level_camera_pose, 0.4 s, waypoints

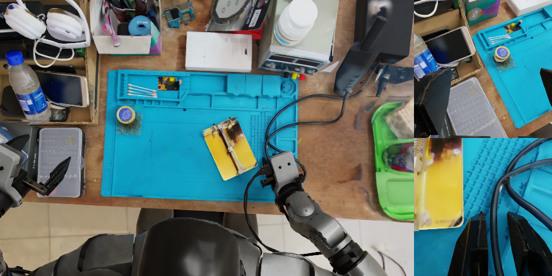R 170 840 27, -25 71 66, 93 -1 36, 19. L -264 636 35, 39 60 70, 89 -5 -46, 80. Camera 853, 3 100 9, 100 -3 0
R543710257475571566593499536019 L434659259539560570589495454080

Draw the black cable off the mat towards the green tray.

R543710257475571566593499536016
